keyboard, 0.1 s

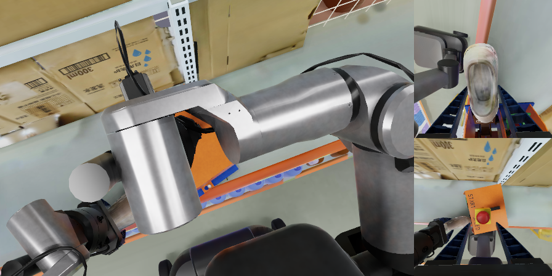R -75 581 102, -10 97 24, 91 -1 41, 59. L -217 801 -42, 6 100 5, -56 -1 83, 64. Camera 846, 0 98 19, 100 0 0

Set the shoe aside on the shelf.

L> a5 s3 x41
